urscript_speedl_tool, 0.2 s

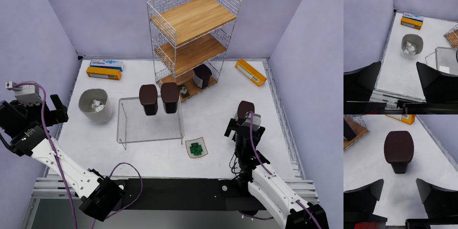R 309 858 407, 30 37 88, 95 1 -32, 91. L -444 626 379, -15 42 90, 99 0 16, 89. Camera 940, -1 87 49, 100 2 0

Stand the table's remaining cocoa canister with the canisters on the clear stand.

speedl(in_tool([0.001, 0.000, 0.008, 0.00, 0.00, 0.00]), a=5) # right
rq_move(0) # right
speedl(in_tool([0.000, 0.000, 0.000, 0.00, 0.00, 0.00]), a=5) # left
rq_move(6) # left
